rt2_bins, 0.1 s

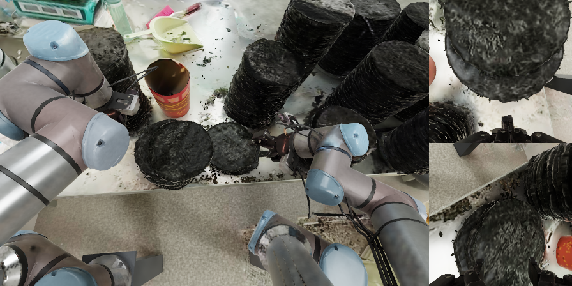R 367 -189 101, 32 52 -79, 43 66 61, 59. L 391 225 206, 0 0 -100, -98 21 0, 0. Camera 82 2 749, 43 -7 -90, -8 -100 4

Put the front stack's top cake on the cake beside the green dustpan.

0 128 128 128 128 128 128 82 128 128 128 128 128 128 254
